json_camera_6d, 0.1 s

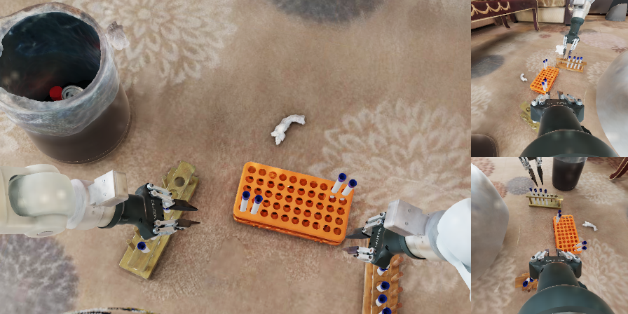R 206 158 1074, -43 18 88, 33 -88 34, 24. L -75 106 1047, 69 15 71, 17 91 -37, 25. Camera 1212, 0 -38 -92
{"right": {"position": [0.206, 0.158, 1.074], "rotation": [-0.841, -0.437, -0.320, 0.328, -0.881, 0.342], "gripper": 0.024}, "left": {"position": [-0.075, 0.106, 1.047], "rotation": [0.701, -0.377, -0.606, 0.173, 0.913, -0.369], "gripper": 0.025}}

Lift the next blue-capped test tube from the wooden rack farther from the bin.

{"right": {"position": [0.233, 0.168, 1.070], "rotation": [-0.870, -0.399, -0.289, 0.294, -0.891, 0.347], "gripper": 0.026}, "left": {"position": [-0.075, 0.106, 1.047], "rotation": [0.700, -0.377, -0.606, 0.172, 0.914, -0.369], "gripper": 0.026}}
